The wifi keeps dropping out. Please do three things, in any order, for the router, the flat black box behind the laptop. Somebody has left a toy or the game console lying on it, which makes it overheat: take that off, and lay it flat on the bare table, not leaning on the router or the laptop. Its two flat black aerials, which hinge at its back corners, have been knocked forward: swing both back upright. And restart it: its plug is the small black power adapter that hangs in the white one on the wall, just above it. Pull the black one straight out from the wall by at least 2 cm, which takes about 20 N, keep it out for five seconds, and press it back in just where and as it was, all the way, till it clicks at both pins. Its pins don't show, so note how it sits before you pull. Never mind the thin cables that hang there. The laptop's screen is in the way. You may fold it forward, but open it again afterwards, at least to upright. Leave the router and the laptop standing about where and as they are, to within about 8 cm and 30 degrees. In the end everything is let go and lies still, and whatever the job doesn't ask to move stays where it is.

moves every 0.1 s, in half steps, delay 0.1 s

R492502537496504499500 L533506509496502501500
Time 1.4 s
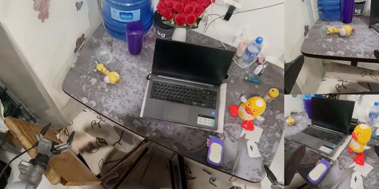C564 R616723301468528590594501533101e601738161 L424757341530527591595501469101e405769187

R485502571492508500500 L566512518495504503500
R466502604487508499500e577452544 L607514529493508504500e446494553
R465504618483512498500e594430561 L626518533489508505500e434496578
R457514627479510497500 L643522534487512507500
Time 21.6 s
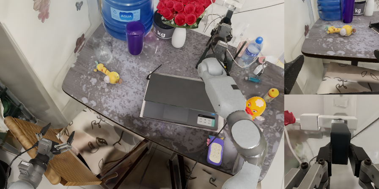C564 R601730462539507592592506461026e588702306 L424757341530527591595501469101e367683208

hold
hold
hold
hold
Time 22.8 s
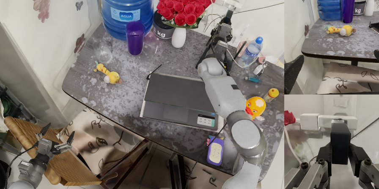C564 R601730462539507592592506461026e588702306 L424757341530527591595501469101e367683208

hold
hold
hold
hold
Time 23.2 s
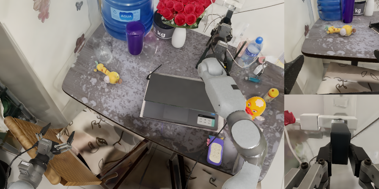C564 R601730462539507592592506461026e588702306 L424757341530527591595501469101e367683208

hold
hold
hold
hold
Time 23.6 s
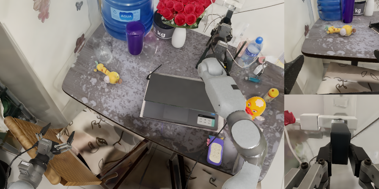C564 R601730462539507592592506461026e588702306 L424757341530527591595501469101e367683208

hold
hold
hold
hold
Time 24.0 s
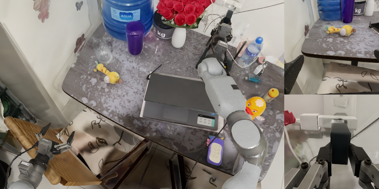C564 R601730462539507592592506461026e588702306 L424757341530527591595501469101e367683208

hold
hold
hold
hold
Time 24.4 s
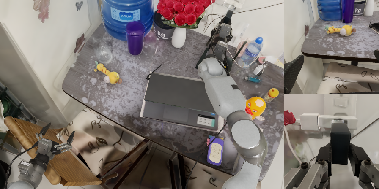C564 R601730462539507592592506461026e588702306 L424757341530527591595501469101e367683208

hold
hold
hold
hold
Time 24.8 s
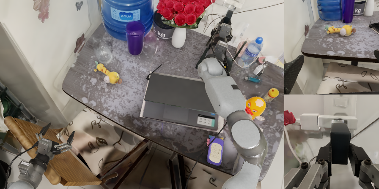C564 R601730462539507592592506461026e588702306 L424757341530527591595501469101e367683208

hold
hold
hold
hold
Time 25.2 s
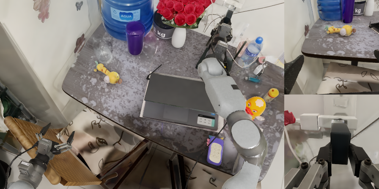C564 R601730462539507592592506461026e588702306 L424757341530527591595501469101e367683208

R503502505
R505504513
R507504515
R512502516
R511500512
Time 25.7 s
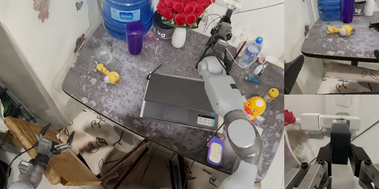C564 R602730465538507592592506462026e586704307 L424757341530527591595501469101e367683208

R510500508
R507500505
R505500503
hold
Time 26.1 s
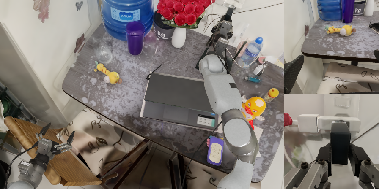C564 R603730466538507592592506461026e583706308 L424757341530527591595501469101e367683208

hold
hold
hold
R500502502
hold
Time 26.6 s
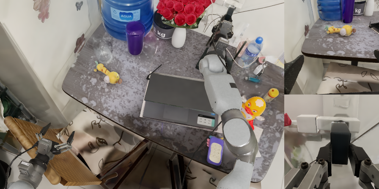C564 R603730466539507592592506461026e583706308 L424757341530527591595501469101e367683208

R503500503
R503500503
hold
R501500504
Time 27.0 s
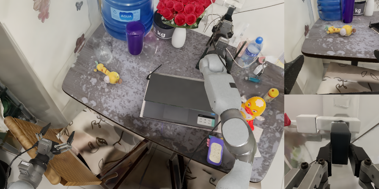C564 R603730467539507592592506461026e582706308 L424757341530527591595501469101e367683208

R501500504
R503500503
R503500505
R503500505
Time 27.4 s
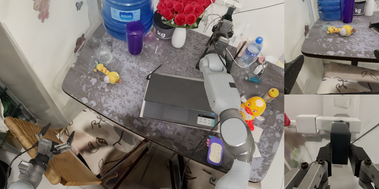C564 R604730468538507592592506461026e581707309 L424757341530527591595501469101e367683208

R503500505
R503502503
hold
hold
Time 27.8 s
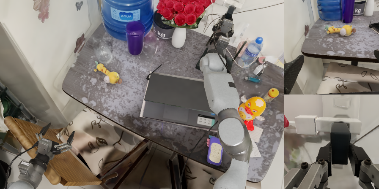C564 R604730468539506592592506461026e579708309 L424757341530527591595501469101e367683208

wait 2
R500502502
R501502504
R501502504
R501502504
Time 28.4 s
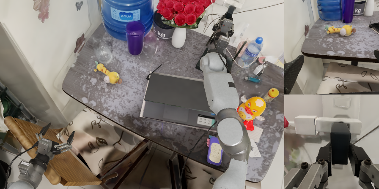C564 R604730469539506592592506461026e578709309 L424757341530527591595501469101e367683208

R500502502
hold
hold
hold
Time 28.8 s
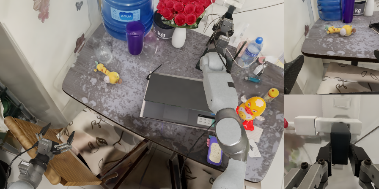C564 R604730469539506592592506461026e578709310 L424757341530527591595501469101e367683208

R500502500500500500516
R500502500500500500516
R500502500500500500514
R500498500500500500505
hold
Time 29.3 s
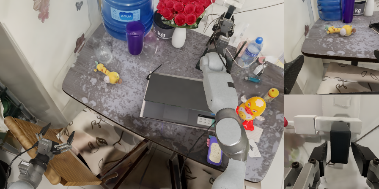C564 R604730469539507592592506461040e579709309 L424757341530527591595501469101e367683208

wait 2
R488498474500500500509
R478500446500500500509
R469520425490492502518
R459544417480486502513
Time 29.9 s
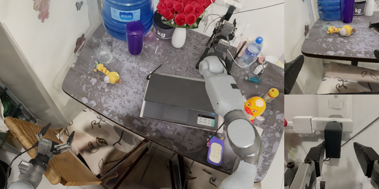C564 R604730462540507591591506460049e588703305 L424757341530527591595501469101e367683208

R478570409468480505520
R487592407458474505514
R505598403454474506521
R503596403455474508514
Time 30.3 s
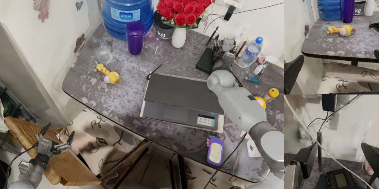C564 R601748442524535591597500474074e609693291 L424757341530527591595501469101e367683208

R505594403455476508520e561494435
R507594404456476506513e549500444
R507576423464480506515
R509560439472484504509
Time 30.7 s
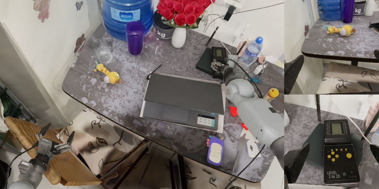C564 R602767423507562578600500491095e619691280 L424757341530527591595501469101e367683208

R507532468486492501506
R508510488
hold
hold
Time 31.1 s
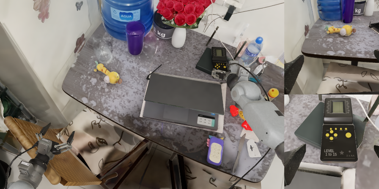C564 R603771419504567574600500495100e620692279 L424757341530527591595501469101e367683208

hold
R504500499
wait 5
R502522520
R505542540
R505558550
R508556554
R509548551
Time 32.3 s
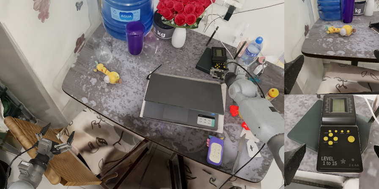C564 R603779426504567574600500496100e615695285 L424757341530527591595501469101e367683208

R509540547
R506522527500502500460
R503508512500502500460
R501498504500502502460
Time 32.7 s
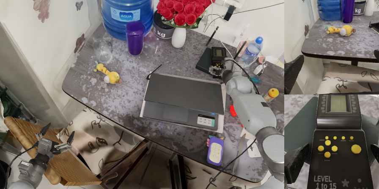C564 R604785433504567574600499495084e609701292 L424757341530527591595501469101e367683208

R498500502500500502460
R497500503500500500460
R497500503500500500460
R495478497
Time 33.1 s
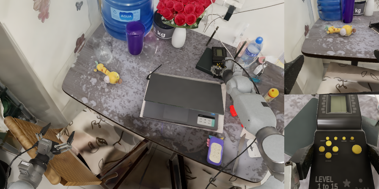C564 R604785433504567574600500494075e609700292 L424757341530527591595501469101e367683208

R492456494
R482446485
R474452477
R477476481
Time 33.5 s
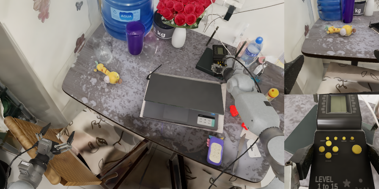C564 R603778431505567574600499494075e611697290 L424757341530527591595501469101e367683208

R486490493
R498498498
hold
hold
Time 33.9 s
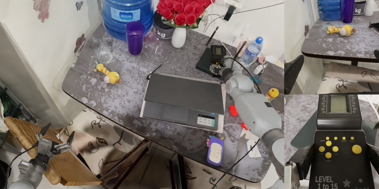C564 R601777430504567574600500495075e612695289 L424757341530527591595501469101e367683208

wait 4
R474498504500510500490
R448498505500520500490
R397500515500524502490
R380506521500532500490
R374510534500532500490
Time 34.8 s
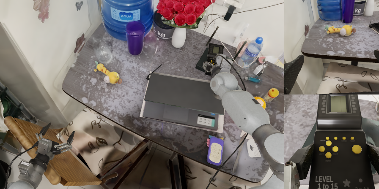C564 R588776432520567571596499473075e602696296 L424757341530527591595501469101e367683208

R379510547500532500490
R406512558502532500490
R416514564502530500490
R451532548502522500490
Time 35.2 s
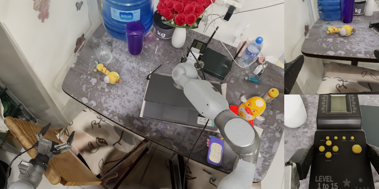C564 R565778442534567566589499454075e578704309 L424757341530527591595501469101e367683208

R477546534502514500490
R508558517500508500490
R508558508
R511546502
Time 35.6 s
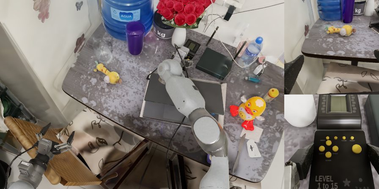C564 R561787446537567564586501449075e561713313 L424757341530527591595501469101e367683208

R504534501
R498518502500500498514
R500506500500500498513
R500500502500500500512
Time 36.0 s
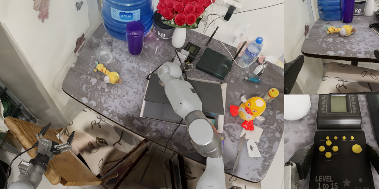C564 R562793446538567564586500449080e558717313 L424757341530527591595501469101e367683208

hold
hold
R496504499
R498504498
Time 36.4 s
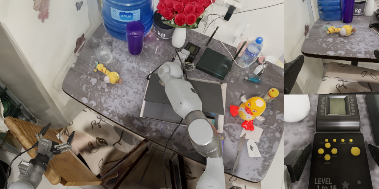C564 R563792447538567564586500448087e558717313 L424757341530527591595501469101e367683208

hold
hold
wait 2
R493478485
R483456471
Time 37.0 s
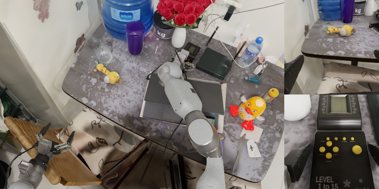C564 R562792446538567563586500448087e560716313 L424757341530527591595501469101e367683208

R467434454502496500500
R455428438502492500500
R451440409504482499493
R449450391506476499493
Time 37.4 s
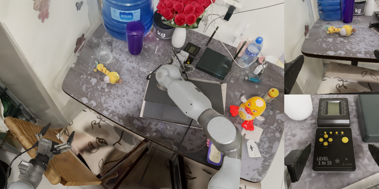C564 R559780436538566565587500450087e575705310 L424757341530527591595501469101e367683208

R451464374506472499488e617454447
R448466370506470499492e604466444
R450464370506472499489
R449460372506472499493
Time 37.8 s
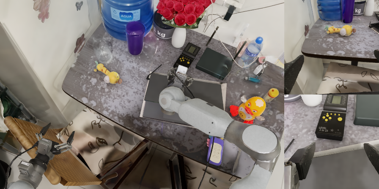C564 R552772412527562574594501465075e596695300 L424757341530527591595501469101e367683208

R453464371506472499489
R459464372506472499493
R459464372508472498489
R461462373508474498493
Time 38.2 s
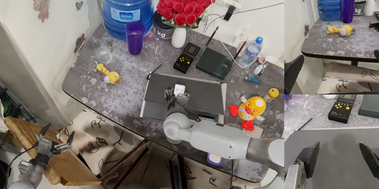C564 R544765388513557581599501483063e610689289 L424757341530527591595501469101e367683208

R464474377507476496488
R470480386510478498491e542506452
R487514413510486500484e530522471
R503540438510494500488
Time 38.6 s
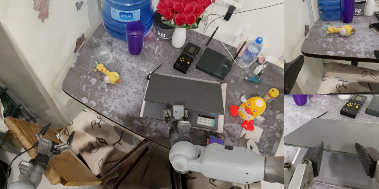C564 R538759367501550586600500499050e619688280 L424757341530527591595501469101e367683208

R515564458508502498483
R520568471510504500489
R511548483504502499493
R506526492
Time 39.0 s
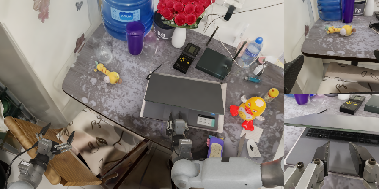C564 R540769359501543590600500499032e619694280 L424757341530527591595501469101e367683208

hold
R501498504
hold
R500496502
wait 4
R502512526
R502526553
R505524560
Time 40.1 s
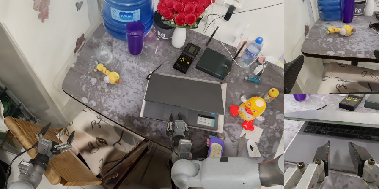C564 R540772363501544590600500499031e618695282 L424757341530527591595501469101e367683208

R506514556
R506480544
R505452534
R507424539
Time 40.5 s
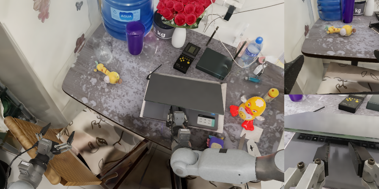C564 R541772371502545589600499498031e617695283 L424757341530527591595501469101e367683208

R511412549
R515398568507500503500
R517398578507502503500
R522406589506502501500
